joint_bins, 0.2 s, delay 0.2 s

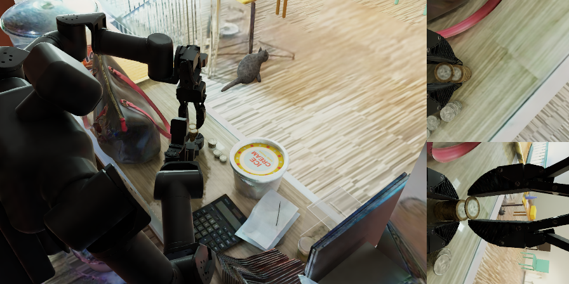R joints -23 -15 57 -105 -32 30 -23, 471 166 21, 72 60 -34, 64 -77 0, 30. L joints -85 46 -89 -99 173 -3 86, 474 171 75, -1 0 -100, 64 -76 -1, 29. Camera -88 -688 936, 44 59 -68, 79 -61 -1

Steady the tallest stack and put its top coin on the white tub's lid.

128 128 128 128 128 128 128 63 126 128 129 128 129 128 130 62
